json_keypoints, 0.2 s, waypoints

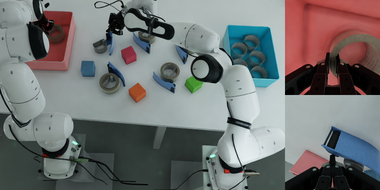R 607 239 74, -4 65 -76, -85 -43 -32, 0. L 582 588 43, 1 0 -100, 23 -97 0, 14. Camera -246 -4 1195, 40 2 -92, 8 -100 1
{"right": {"points": [611.8, 161.7, 165.1, 615.7, 243.7, 77.0, 598.5, 235.0, 70.5]}, "left": {"points": [581.0, 587.2, 163.1, 586.1, 571.2, 43.1, 578.3, 603.9, 43.1]}}

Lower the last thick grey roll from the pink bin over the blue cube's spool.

{"right": {"points": [613.4, 161.2, 157.7, 617.6, 242.7, 69.2, 600.4, 234.0, 62.6]}, "left": {"points": [580.0, 584.4, 198.8, 582.0, 575.9, 78.7, 578.0, 595.5, 78.9]}}
